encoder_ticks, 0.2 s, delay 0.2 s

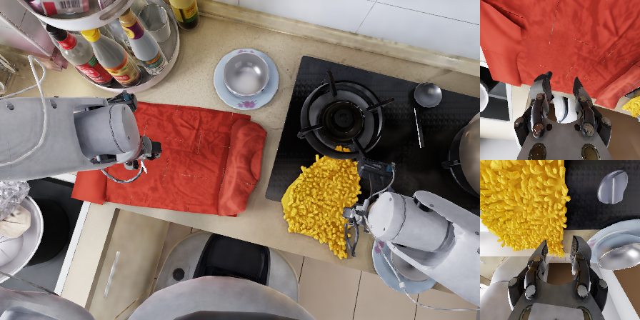R joints -142 32 132 -130 42 57 38, 283 -231 62, 3 -1 -100, 0 -100 1, 45. L joints 118 51 -99 -126 -88 35 -11, 302 285 83, 3 1 -100, 43 -90 0, 38. Camera 230 40 807, 16 4 -99, 24 -97 0
429,2409,3555,573,2521,2700,2479,45,3392,2628,917,617,1042,2446,1921,38

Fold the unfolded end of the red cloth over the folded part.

429,2409,3555,573,2521,2700,2479,46,3412,2659,862,619,1006,2460,1930,44
